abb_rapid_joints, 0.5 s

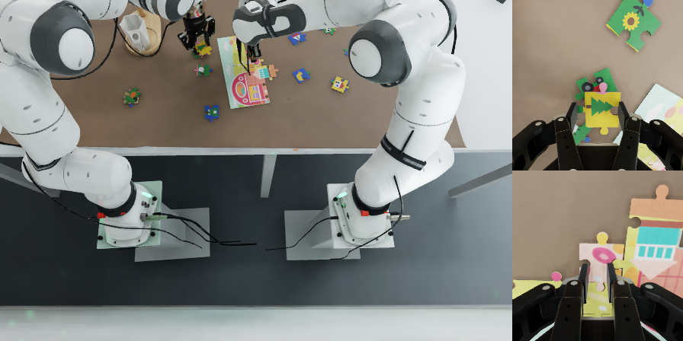R joints 24 23 13 -107 -6 130 117, 508 -28 24, 1 0 -100, -97 -23 -1, 22. L joints -12 15 -17 -116 6 131 -68, 539 162 37, 0 -1 -100, 63 -77 1, 57. Camera -250 -27 913, 33 -1 -94, 0 -100 1
T_ROB_R: MoveAbsJ [23.8,22.7,12.9,-107.4,-6.2,129.6,117.3], vmax, fine, tool0;
T_ROB_R: g_MoveTo 21.7;
T_ROB_L: MoveAbsJ [-11.7,14.5,-17.4,-116.4,6.1,131.2,-68.3], vmax, fine, tool0;
T_ROB_L: g_MoveTo 57.1;

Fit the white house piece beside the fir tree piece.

T_ROB_R: MoveAbsJ [18.0,13.1,14.8,-118.9,-4.5,130.9,88.8], vmax, fine, tool0;
T_ROB_R: g_MoveTo 37.7;
T_ROB_L: MoveAbsJ [-11.7,16.7,-20.0,-112.9,10.3,129.5,-47.3], vmax, fine, tool0;
T_ROB_L: g_MoveTo 46.7;
